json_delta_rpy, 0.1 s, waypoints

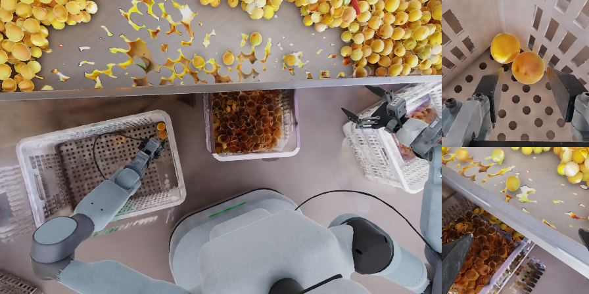R 304 -447 531, 75 30 -59, 39 -92 3, 101. L 405 159 56, 41 -52 -75, -79 -61 -1, 43. Camera 348 91 1318, -6 -13 -99, -34 -93 15

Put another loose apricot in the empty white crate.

{"left": {"position": {"x": -9.5, "y": 12.1, "z": 50.8}, "rotation": {"roll": -0.5, "pitch": 0.0, "yaw": 0.0}, "grip": 0.55}}
